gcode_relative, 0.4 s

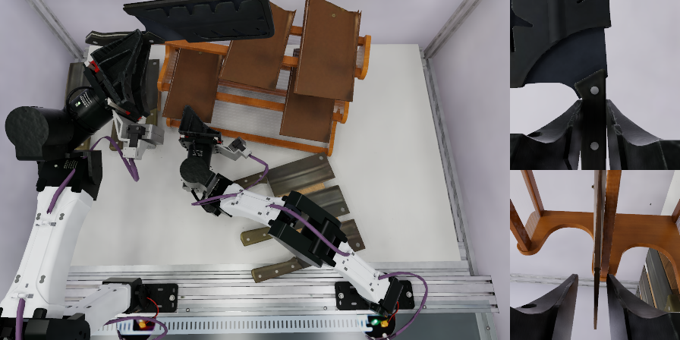R 440 160 168, 99 -11 5, 5 0 -100, 29. L 401 185 466, 53 -80 28, 16 -22 -96, 22. Camera 56 15 885, 31 -2 -95, -1 -100 1

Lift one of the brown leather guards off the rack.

T1 G91 G1 X3.8 Y-2.0 Z-0.3 A0.3 B0.1 C-0.2 S0.0
T2 G91 G1 X0.0 Y0.0 Z0.0 A0.0 B0.0 C0.0 S0.0
